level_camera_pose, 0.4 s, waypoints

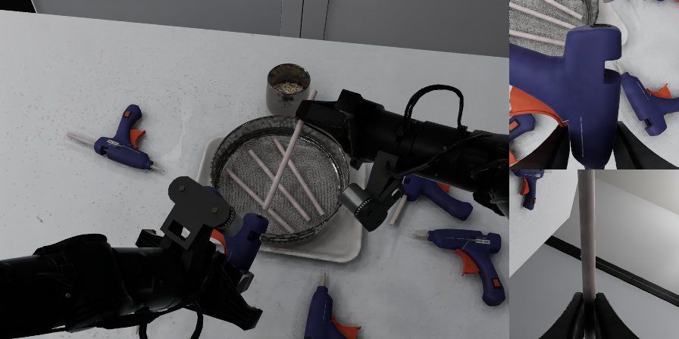R 61 479 409, -82 19 54, -37 -90 -25, 6. L -26 585 262, 50 77 39, 75 -16 -65, 30. Camera 718, 0 82 57, 100 0 0
R515620352418519554463410475006 L493646315550577539575484435030

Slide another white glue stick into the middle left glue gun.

R514623350418518554464410474000 L493647315550577539575484435000
